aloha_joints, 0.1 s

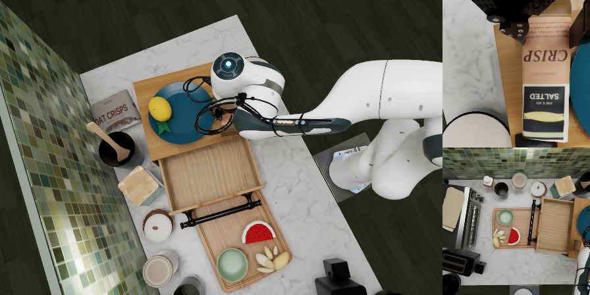R joints -40 -1 0 -123 -3 120 68, 394 -353 196, -1 0 -100, 95 -31 -1, 55. Camera 551 -66 1127, -9 -21 -97, -92 39 1
[-0.704, -0.018, -0.006, -2.140, -0.057, 2.103, 1.191, 0.62]

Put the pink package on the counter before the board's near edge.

[-0.704, -0.022, -0.005, -2.141, -0.048, 2.100, 1.189, 0.17]
